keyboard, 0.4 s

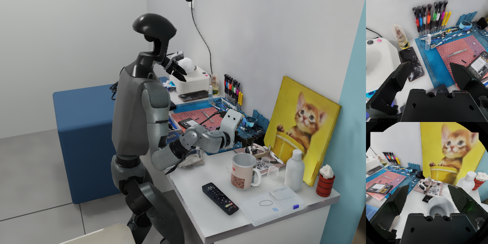R 191 563 927, 63 28 72, 73 9 -68, 82. L 10 596 1516, 78 62 -5, -4 -2 -100, 82. Camera 739, 0 49 87, 100 0 0

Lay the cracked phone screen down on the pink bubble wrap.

R> r6 w59 i6 q8 j4 L> a7 f50 w21 k1 q7 j3
